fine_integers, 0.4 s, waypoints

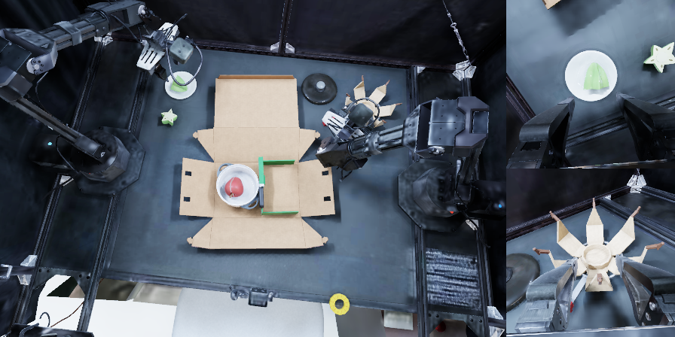R 219 -255 50, 78 -54 -30, -57 -82 -1, 49. L 275 317 85, -5 -18 -98, -94 35 -1, 57. Camera -243 30 897, 29 2 -96, 10 -99 1
21926,-25490,4952,21781,-6985,16073,4896,27524,31709,8511,17008,-24615,1736,5656

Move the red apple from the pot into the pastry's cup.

16872,-22898,13499,25618,-5841,12925,5026,27507,31694,8521,17008,-24619,1733,5714
